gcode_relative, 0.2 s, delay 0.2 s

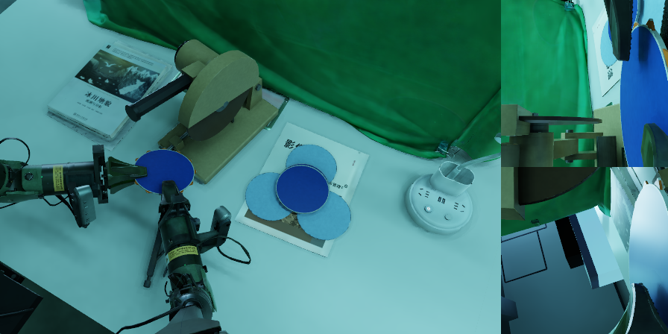R 309 25 133, 66 72 -18, -31 4 -95, 26. L 312 95 137, 66 -71 -25, -32 4 -95, 3. Camera 106 -265 829, 41 23 -88, 50 -87 1

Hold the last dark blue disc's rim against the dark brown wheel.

T1 G91 G1 X-0.3 Y0.0 Z-0.3 A-0.1 B0.1 C0.2 S0.0
T2 G91 G1 X0.3 Y0.6 Z-0.6 A0.3 B0.0 C0.0 S0.0
